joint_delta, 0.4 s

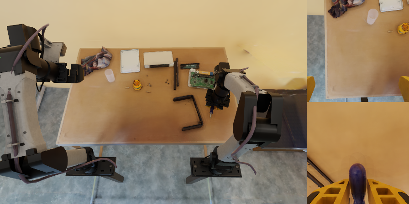R joints -3 94 58 -54 1 16, 273 -286 54, 0 0 -100, -33 -94 0, 18. L joints 13 76 98 -85 8 12, 268 309 319, 48 -2 -88, -2 -100 1, 94. Camera -116 -21 846, 46 2 -89, 1 -100 -2

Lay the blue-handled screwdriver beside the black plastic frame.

R459558468608499415482
